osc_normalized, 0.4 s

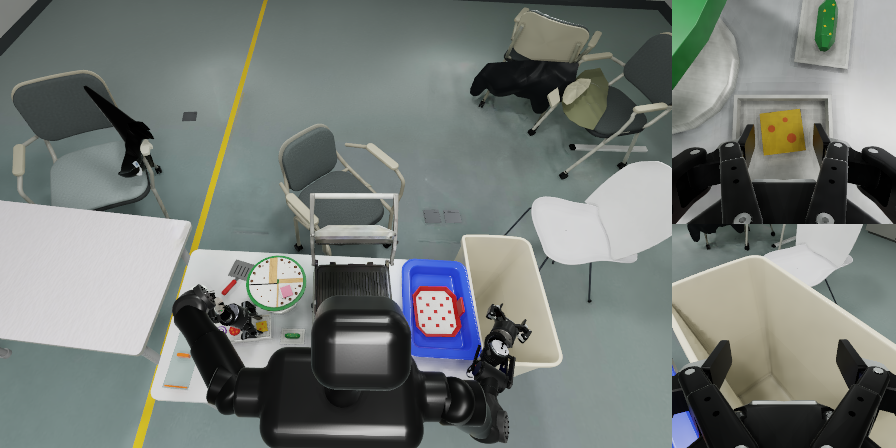R 374 -610 151, 72 -54 -44, -60 -80 -1, 87. L 293 310 38, 9 -44 -89, -98 -19 0, 54. Camera -135 25 1423, 55 2 -84, 7 -100 2

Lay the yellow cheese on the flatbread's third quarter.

[0.000, 0.000, 0.000, 0.000, 0.000, 0.000, -1.00, 0.007, -0.026, -0.055, 0.000, 0.000, 0.000, -0.24]
